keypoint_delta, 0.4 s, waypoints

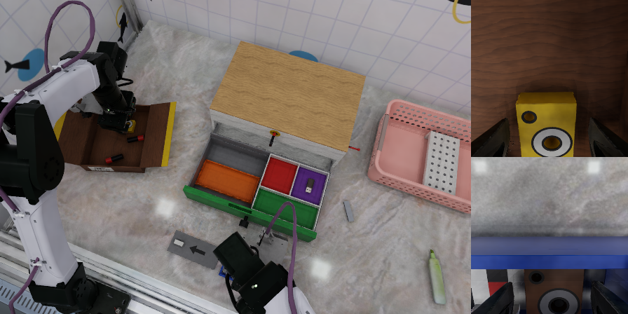R 51 725 11, 5 99 12, 94 -1 -35, 50. L -306 730 403, -7 100 2, 11 -1 99, 52. Camera 753, 0 92 38, 100 0 0

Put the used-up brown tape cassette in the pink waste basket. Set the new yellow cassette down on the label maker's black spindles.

R500500500527500490473500510 L501500499496501468503500529
